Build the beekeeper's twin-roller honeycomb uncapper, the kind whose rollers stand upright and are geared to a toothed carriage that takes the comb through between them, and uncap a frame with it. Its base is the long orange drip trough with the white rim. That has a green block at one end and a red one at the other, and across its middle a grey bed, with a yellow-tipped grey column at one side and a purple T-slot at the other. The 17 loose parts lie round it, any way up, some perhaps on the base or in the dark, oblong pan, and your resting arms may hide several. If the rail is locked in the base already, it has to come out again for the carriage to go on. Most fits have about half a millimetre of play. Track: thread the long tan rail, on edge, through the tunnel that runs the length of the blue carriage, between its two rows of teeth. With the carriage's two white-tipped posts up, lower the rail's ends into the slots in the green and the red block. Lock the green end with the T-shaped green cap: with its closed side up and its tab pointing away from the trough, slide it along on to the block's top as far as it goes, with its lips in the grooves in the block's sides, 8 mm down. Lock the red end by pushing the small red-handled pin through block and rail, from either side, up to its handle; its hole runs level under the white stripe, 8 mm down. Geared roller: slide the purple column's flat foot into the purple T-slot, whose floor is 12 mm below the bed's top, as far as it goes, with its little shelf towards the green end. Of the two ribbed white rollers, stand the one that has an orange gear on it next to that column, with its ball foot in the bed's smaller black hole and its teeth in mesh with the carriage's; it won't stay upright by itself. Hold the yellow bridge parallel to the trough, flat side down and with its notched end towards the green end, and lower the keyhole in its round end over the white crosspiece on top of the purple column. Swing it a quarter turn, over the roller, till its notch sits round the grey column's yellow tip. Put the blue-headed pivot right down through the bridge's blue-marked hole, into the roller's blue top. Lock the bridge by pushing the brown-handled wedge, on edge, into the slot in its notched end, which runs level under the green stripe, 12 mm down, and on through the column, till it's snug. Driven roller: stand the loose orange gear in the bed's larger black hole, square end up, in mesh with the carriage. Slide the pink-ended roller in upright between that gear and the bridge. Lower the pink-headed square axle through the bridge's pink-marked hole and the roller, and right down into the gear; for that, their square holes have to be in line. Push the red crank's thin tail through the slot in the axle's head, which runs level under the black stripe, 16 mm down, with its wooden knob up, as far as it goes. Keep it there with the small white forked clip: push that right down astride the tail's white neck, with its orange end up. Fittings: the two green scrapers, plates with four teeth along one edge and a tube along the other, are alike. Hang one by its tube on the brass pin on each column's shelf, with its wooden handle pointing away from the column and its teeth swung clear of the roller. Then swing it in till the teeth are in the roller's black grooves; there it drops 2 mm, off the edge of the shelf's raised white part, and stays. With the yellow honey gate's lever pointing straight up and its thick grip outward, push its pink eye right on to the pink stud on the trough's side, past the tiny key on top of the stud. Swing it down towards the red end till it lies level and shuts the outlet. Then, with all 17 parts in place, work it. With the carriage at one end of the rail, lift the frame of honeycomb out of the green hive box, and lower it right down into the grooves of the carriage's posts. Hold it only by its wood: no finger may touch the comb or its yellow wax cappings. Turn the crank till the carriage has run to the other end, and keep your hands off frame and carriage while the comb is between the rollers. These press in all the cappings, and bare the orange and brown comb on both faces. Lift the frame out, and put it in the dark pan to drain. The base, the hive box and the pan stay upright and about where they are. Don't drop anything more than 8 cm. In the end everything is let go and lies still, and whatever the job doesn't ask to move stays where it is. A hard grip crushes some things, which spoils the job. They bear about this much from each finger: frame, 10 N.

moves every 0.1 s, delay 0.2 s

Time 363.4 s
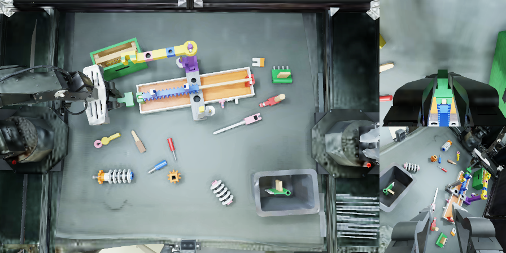C586 R570590246429570499452452573028 L447663282527596501514497401013

R497506501500500497500 L505500502
R496506500 L505501502
R496506501 L503501501
R496506501 L501502499
R497506501500501497500 L499503499
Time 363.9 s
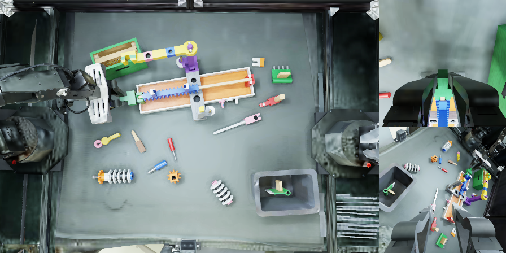C586 R570590245429570499452452573028 L449663283528596501513497401013

R496506502501501497500 L499502499
R496506501 L499502500
R496506500501499497500 L499502500
R496506500501499497500 L499502500
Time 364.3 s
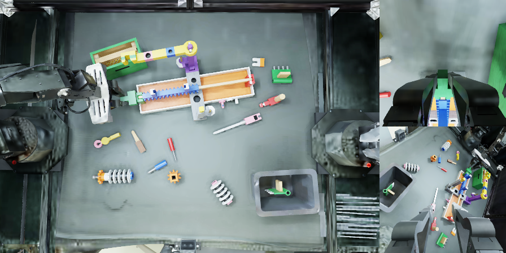C586 R570590246429570500452452574028 L449663283528596501514497401013

R496506501 L499502500
R496506501 L499502500
R497506501500501497500 L499502499
R496506501
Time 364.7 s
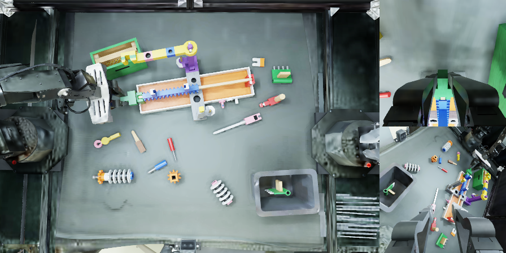C586 R570590245429570499452452573028 L449663283527596501514497401013

R496506501
R496506501
R497506501501500497500
R497506501501500497500
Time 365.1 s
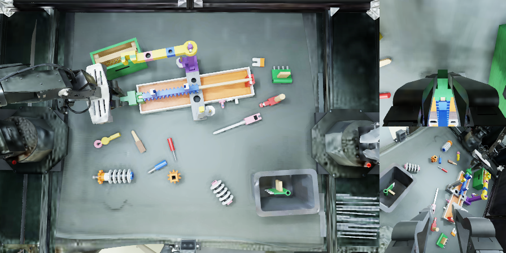C586 R570590245429570499452452574028 L449663283527596501514497401013

R496506501
R496506500
R497506500500500497500
R496506500
